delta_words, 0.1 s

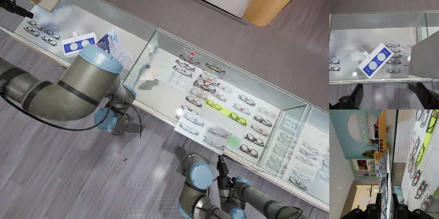R 349 993 -141, -6 1 100, 0 100 -1, 20. L -568 551 490, 17 94 30, 87 0 -49, 88. Camera 1207, 0 99 16, 100 0 0

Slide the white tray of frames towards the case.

R left 2 up 50 tipnear 6 ccw 10 tipright 5 close 9 L right 0 tipaway 0
